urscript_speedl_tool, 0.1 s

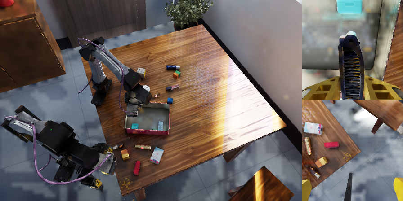R -178 774 202, 44 89 -11, -25 1 -97, 93. L -97 991 600, 0 100 3, -100 0 8, 23. Camera 1084, -1 84 54, 100 1 0

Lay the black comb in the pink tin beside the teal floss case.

speedl(in_tool([0.000, 0.000, 0.000, 0.00, 0.00, 0.00]), a=5) # right
rq_move(0) # right
speedl(in_tool([0.029, -0.019, 0.027, 0.05, 0.22, 0.00]), a=5) # left
rq_move(203) # left
